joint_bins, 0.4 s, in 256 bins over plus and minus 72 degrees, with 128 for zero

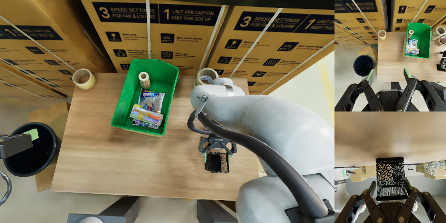R joints 24 38 -15 -111 15 81 1, 312 -206 70, -91 0 -40, 0 -100 0, 86. L joints 6 -63 6 -160 1 126 10, 350 366 400, 49 1 -87, 3 -100 0, 86. Camera 293 -1 796, 31 1 -95, 5 -100 0

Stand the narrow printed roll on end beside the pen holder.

127 126 128 134 127 121 129 255 128 128 128 128 128 128 128 255
